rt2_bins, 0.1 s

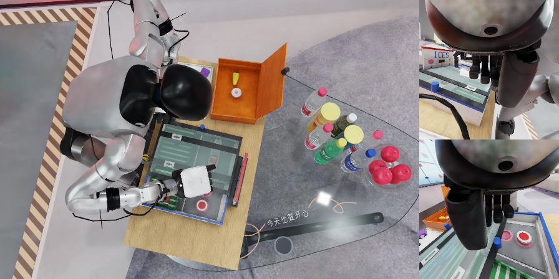R 162 -103 267, -10 37 -92, 91 40 6, 55, tips 8 74 203, -10 184 199, -14 78 131, -32 79 122, -52 87 115. L -14 37 287, -58 -30 -76, -10 95 -30, 29, tips -57 -95 195, -71 -170 185, -50 -79 119, -66 -79 108, -83 -83 96. Camera 234 -315 1457, -4 27 -96, 99 16 0

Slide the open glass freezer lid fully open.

0 129 123 124 124 127 125 132 128 128 128 128 128 128 128 128 128 128 128 128 128 128 128 128 128 128 128 128 128 183 128 128 128 128 128 128 128 128 128 128 128 128 128 128 128
